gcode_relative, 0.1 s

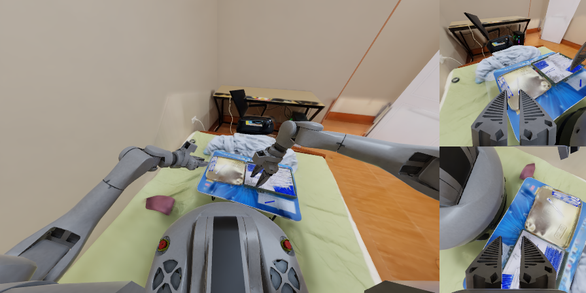R 434 -179 133, -6 27 -96, 98 21 0, 54. L 543 112 165, 54 -49 -68, -67 -74 0, 32. Base. Camera 43 24 730, 75 0 -66, 0 -100 1

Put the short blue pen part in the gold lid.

T1 G91 G1 X-18.4 Y-28.6 Z-30.2 A-4.8 B-1.0 C-0.4 S55.1
T2 G91 G1 X0.0 Y0.0 Z0.0 A0.0 B0.0 C0.0 S34.0
